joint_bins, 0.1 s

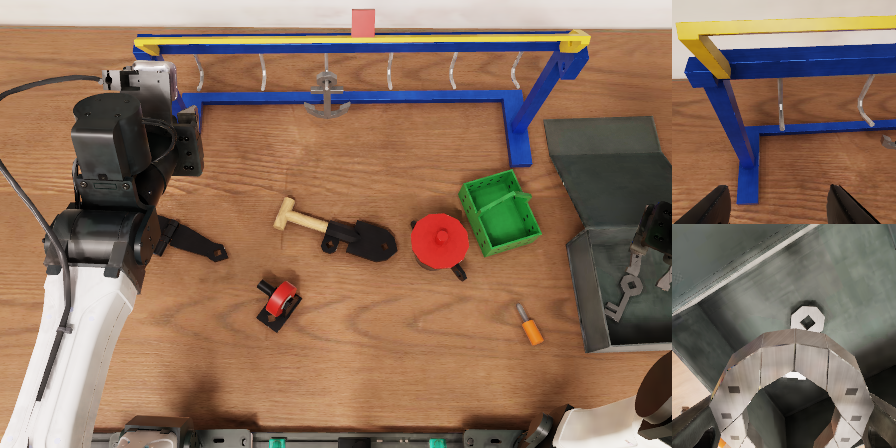R joints -31 97 76 -65 1 -5, 264 -425 140, 3 -7 -100, -47 -88 5, 66. L joints -4 72 62 -19 0 -1, 404 232 291, 86 -4 -51, -4 -100 1, 45. Camera 42 35 898, 34 -1 -94, 0 -100 0

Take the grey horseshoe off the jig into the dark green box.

126 132 123 132 127 127 68 128 128 128 128 128 128 122
